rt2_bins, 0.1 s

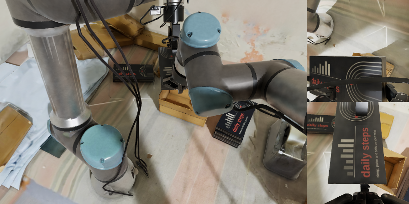R 302 279 228, 30 29 -91, 72 -69 2, 1. L 420 410 248, -34 -37 -87, 61 62 -50, 88. Camera -117 -1 702, 49 47 -73, 69 -72 0

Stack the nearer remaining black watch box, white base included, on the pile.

0 126 127 128 130 126 123 255 129 125 128 128 128 123 1
